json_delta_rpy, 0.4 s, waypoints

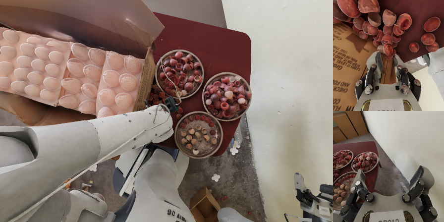R 456 -350 297, 92 25 -29, 25 -97 -2, 126. L 311 238 80, -6 16 -99, -50 -86 -11, 34. Camera 389 200 704, -3 -2 -100, 53 -85 0

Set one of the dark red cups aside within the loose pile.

{"left": {"position": {"x": -3.0, "y": 5.5, "z": -29.7}, "rotation": {"roll": 0.2, "pitch": 0.1, "yaw": 0.1}, "grip": 0.26}}
